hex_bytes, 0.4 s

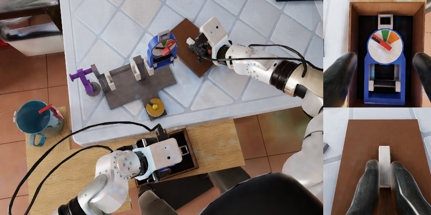R 95 645 345, -57 59 57, 72 3 69, 12. L 3 608 37, 50 85 16, 30 0 -95, 63. Camera 680, 0 97 25, 100 0 0

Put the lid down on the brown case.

9507E17078057F47F6FFF8008008008008008003B6
